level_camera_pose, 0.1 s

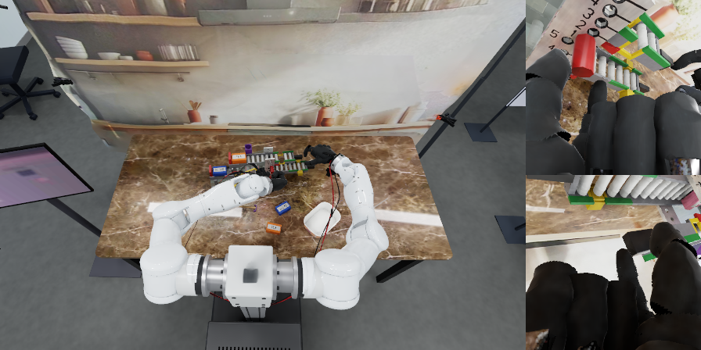R 208 1087 759, -91 42 -4, 5 0 -100, 29, tips 7 -123 208, 15 -162 192, -24 -127 100, -12 -128 91, 9 -120 81. L 56 1113 696, -17 48 86, 96 26 4, 33, tips -27 122 204, -15 159 196, -28 125 101, -16 123 93, 2 118 87. Camera 1264, 0 85 53, 100 0 0
R552772440409542496505500400029t500500500i500500500m500500500r500500500l500500500 L514778424483548586596526504033t500500500i500500500m500500500r500500500l500500500

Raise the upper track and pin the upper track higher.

R551771444412547492509500400032 L512778427479548585596526509036t501500500
